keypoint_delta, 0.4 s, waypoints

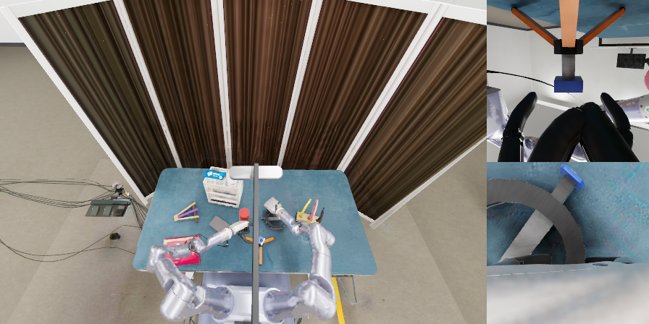R 182 1264 577, -5 100 -8, -63 3 77, 35, tips -14 95 116, -32 120 143, -31 74 86, -43 74 67, -58 71 57. L 57 1170 387, 85 18 -50, 51 0 86, 70, tips 26 83 132, 44 139 146, 34 77 77, 47 83 63, 62 81 51. Camera 1289, 0 79 62, 100 0 0

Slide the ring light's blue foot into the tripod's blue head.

R483500490500502547545500493t502503493i501489496 L500500500497500496502501504t500500500i500500500
